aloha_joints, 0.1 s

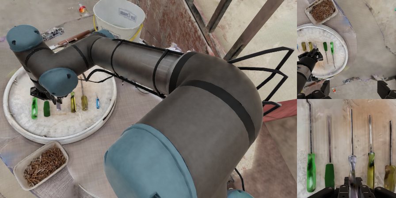R joints 121 -59 88 -119 -90 211, 498 153 71, -1 0 -100, -1 -100 0, 16. L joints 72 -126 112 -103 -82 -16, 375 357 411, 47 0 -88, 0 100 0, 87. Camera 78 -2 759, 45 -23 -86, -25 -96 13
[1.250, -2.204, 1.963, -1.799, -1.423, -0.283, 1.00, 2.108, -1.031, 1.541, -2.078, -1.567, 3.691, 0.19]

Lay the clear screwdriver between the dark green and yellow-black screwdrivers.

[1.250, -2.204, 1.963, -1.799, -1.423, -0.283, 1.00, 2.108, -1.022, 1.547, -2.092, -1.567, 3.694, 0.00]
